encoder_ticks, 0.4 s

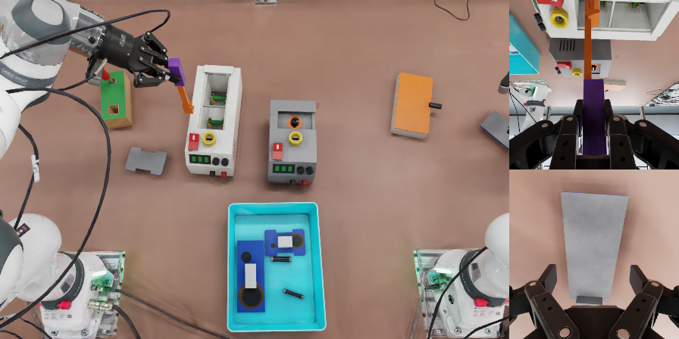R joints -43 15 20 -132 -27 135 -46, 425 -745 77, -22 -16 -96, 70 -72 -4, 82. L joints 50 -23 -59 -133 -73 104 -64, 444 218 337, -3 -75 -66, 100 -4 0, 24. Camera -38 27 1054, 32 1 -95, -1 -100 -1
1560,2223,2274,544,1745,3589,1529,82,2616,1782,1380,540,1219,3227,1314,24

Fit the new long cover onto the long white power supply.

1597,2256,2236,536,1640,3587,1649,87,2652,1801,1432,527,1250,3202,1369,0
